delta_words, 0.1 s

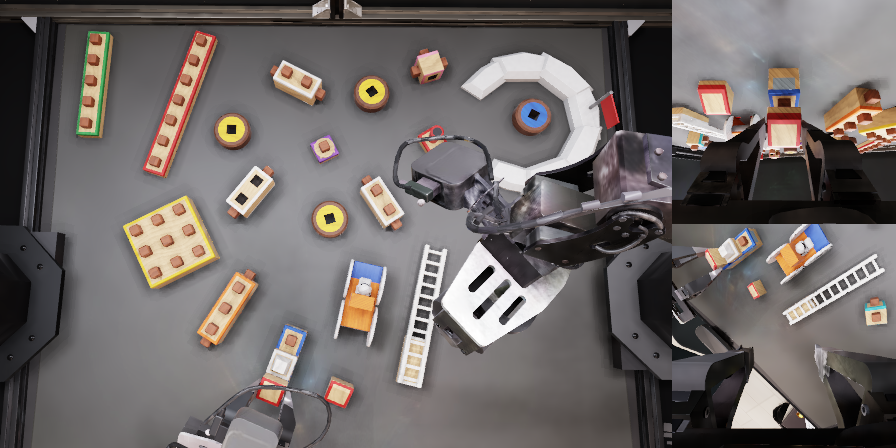R 120 474 -15, -25 92 -30, 72 38 59, 50. L -80 647 -118, 25 71 66, -93 -1 36, 30. Camera 712, 0 99 14, 100 0 0

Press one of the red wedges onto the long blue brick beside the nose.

R right 0 open 1 L left 1 down 6 tipleft 1 close 30
